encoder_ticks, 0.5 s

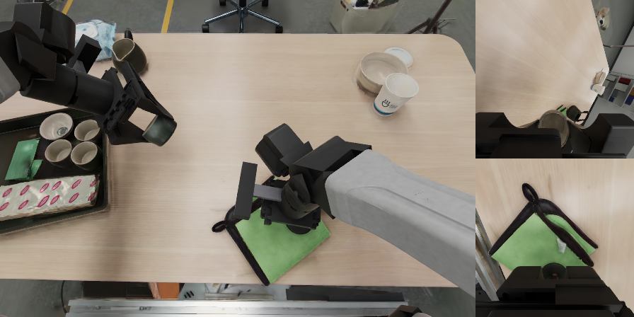R joints 31 90 53 -49 -3 -47, 215 -147 28, 3 8 -100, 98 -21 1, 9. L joints -2 106 89 -55 33 -34, 368 125 145, 23 -56 -80, 38 -70 60, 57. Camera 105 -14 548, 43 -1 -90, -5 -100 -1
2404,3074,2646,1493,2011,1517,9,2025,3257,3060,1420,2426,1657,57

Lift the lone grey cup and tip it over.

2405,3058,2667,1460,2009,1520,24,2025,3257,3060,1420,2426,1657,47
